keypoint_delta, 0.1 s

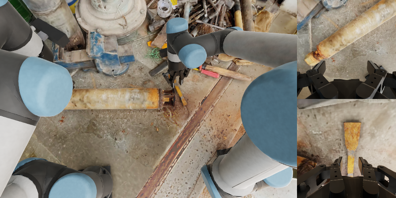R 130 727 354, 12 94 -31, 93 1 38, 34. L -278 461 235, -2 100 -1, 84 1 -54, 85. Camera 767, -1 94 35, 100 1 0

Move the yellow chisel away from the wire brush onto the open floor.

R502506498496500498505500501 L500500500
